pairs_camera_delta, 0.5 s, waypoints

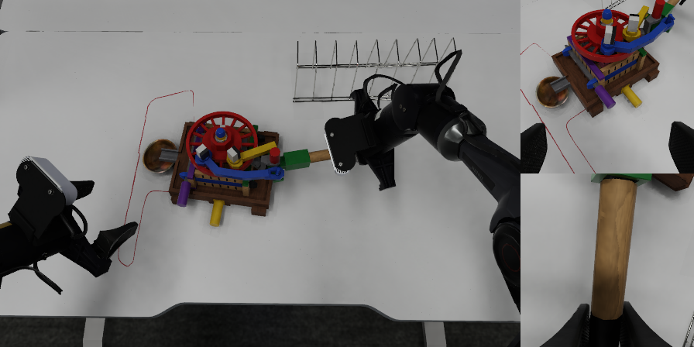R 162 -39 854, -21 22 95, -25 -96 16, 20. L -212 49 686, 54 -24 81, 73 62 -30, 85. Camera 853, -1 -42 -91

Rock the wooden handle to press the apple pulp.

R: position x=-1 y=-10 z=+1 rotation rx=+1.0 ry=-0.6 rz=+0.8 grip=-1 | L: position x=+0 y=+0 z=+0 rotation rx=-0.1 ry=+0.0 rz=+0.0 grip=+1
